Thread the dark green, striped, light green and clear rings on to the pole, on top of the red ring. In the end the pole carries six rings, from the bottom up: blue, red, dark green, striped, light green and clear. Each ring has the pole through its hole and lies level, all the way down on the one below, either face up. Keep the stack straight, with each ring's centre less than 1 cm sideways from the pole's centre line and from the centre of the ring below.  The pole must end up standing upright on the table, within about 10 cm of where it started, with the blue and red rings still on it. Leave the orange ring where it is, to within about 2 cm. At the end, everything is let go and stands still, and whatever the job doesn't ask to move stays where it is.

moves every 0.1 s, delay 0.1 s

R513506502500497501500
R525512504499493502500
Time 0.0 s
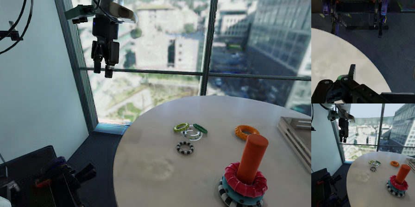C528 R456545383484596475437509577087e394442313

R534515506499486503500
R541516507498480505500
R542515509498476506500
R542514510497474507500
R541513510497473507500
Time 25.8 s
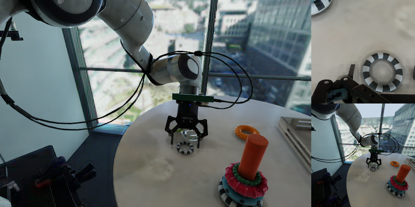C528 R524607369487574434402499519088e451492354

R502499497
R502499498
hold
R500500500500500500460
R499500501500500500460
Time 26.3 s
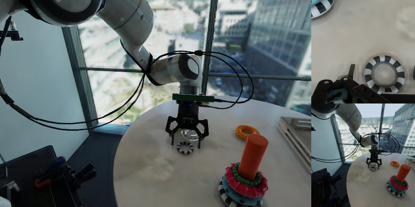C528 R525607368488574434402500519086e452491354

R499500501500500500460
R500500501500500500460
R500500500500500500460
R500500500500500500460
R500500499500500500460
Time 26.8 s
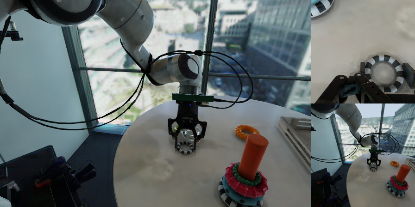C528 R525607368488574434402500518060e452491353

R500500500500500500460
R501487499
R502473498
R503461495
R503453491
R503451487
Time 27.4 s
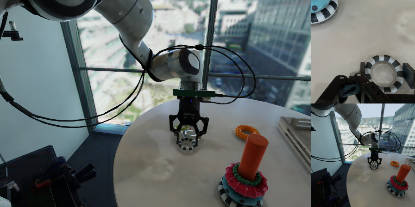C528 R526601368489575434402502519060e451488352

R504452484499499503490
R505455481499499504490
R506457479499499504490
R508459477499499504490
R509460476499498503490
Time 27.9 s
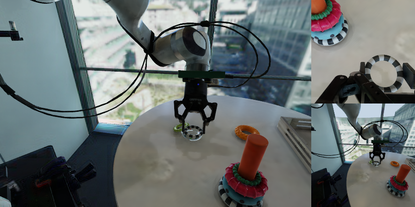C528 R530585363488575435402503521060e448480348

R510461474499498503490
R510461474498498504490
R511462473498498504490
R512463473499498504490
R514465473499498503490
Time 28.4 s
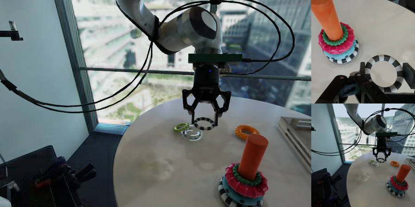C528 R535571354489575435402503520060e447474343

R515466472499498503490
R516467471499498504490
R517468471499499504490
R519469471499499504490
R521471471499499503490
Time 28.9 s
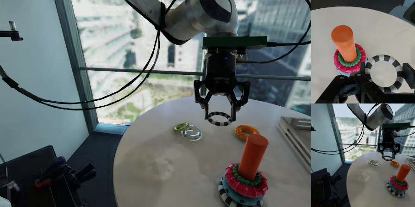C528 R541560343489575434402503520060e446470338

R523473470500498503490
R523476470500498503490
R517483479500498504490
R516488481499498504490
R515492483499498504490
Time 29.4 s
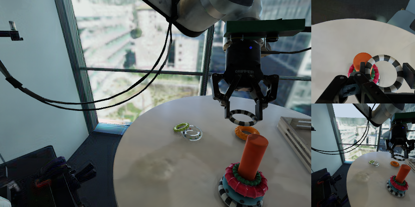C528 R548552331489575435402503520060e448469334

R516494484499498503490
R514496488499499503490
R514502492499498503490
R513507495499498503490
R513511497499498503490
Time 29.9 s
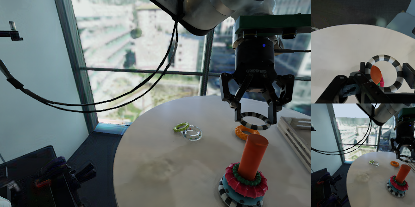C528 R550550325488575435402502521060e449470332

R513512498499498502490
R514512498500497502490
R515511498500497502490
R515510498
R514509498
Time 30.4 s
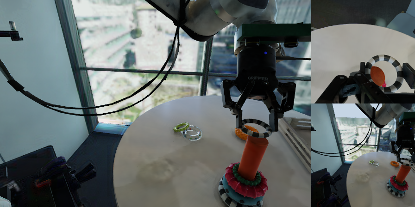C528 R551553324487574434402501521060e450471332

R513506500
R512504501
R512502502
R512502502
R512502502
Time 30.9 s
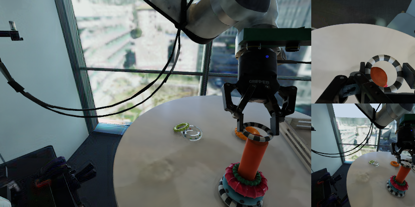C528 R551555323487574434402501521060e451472332

R511502502
R508501503
R505499503
R501498503
R498497503
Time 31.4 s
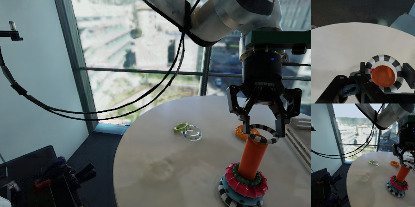C528 R555556323488574434402500518060e453474333

R496498502
R496499500
R495499499
R495499499
R496499500
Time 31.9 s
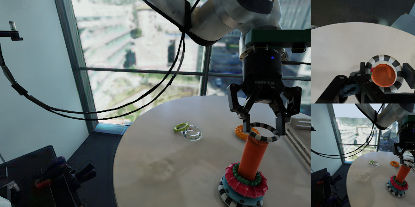C528 R555555323488574434402500518060e453475333

R497499500
R498499500
hold
hold
hold
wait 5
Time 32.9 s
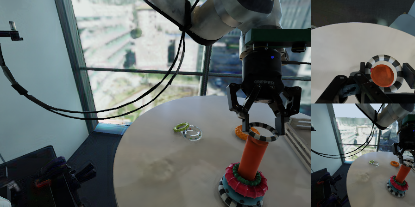C528 R554555323487574434402500519060e453475333

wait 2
R498503499
R497506499501500501490
R497508499
R499510499
R500511499
R502512500
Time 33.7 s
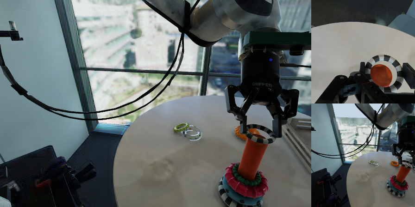C528 R553557323486574434402498519060e453474333

R503513500
R505514501
R506519501
R507524501
R507531501
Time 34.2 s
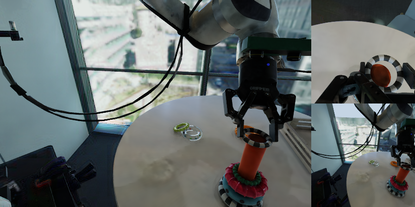C528 R552559323485573434402497519060e453474333

R507541501
R506551501
R505561501
R504568501
R503575501
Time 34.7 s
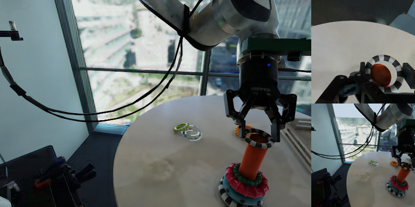C528 R553559323487574434402499518060e453475333

R501574502
R500572503
R499573503
R503549500
R507528501501501497490
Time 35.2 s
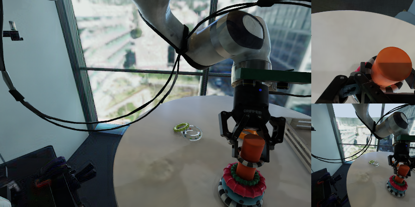C528 R552575323485573434402497518060e455479334

R508516502502502496490
R508513502502502496490
R507515502501502497490
R507518501501501497490
R507520502501501497490
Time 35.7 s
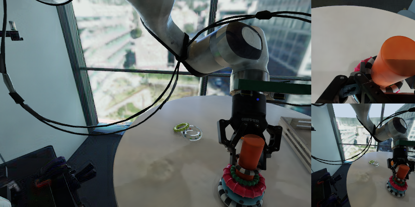C528 R552579323485574434402496518060e457481335

R507520502501501497490
R507517501501501497490
R507514501501501497490
R507511501501501497490
R507510501501501497490
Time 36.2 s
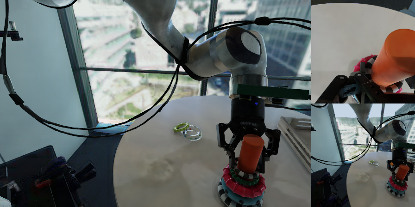C528 R552582323485574434402496518060e457482335

R507510501501501497490
R506509501501501497490
R505507500
R504503500
R503500500
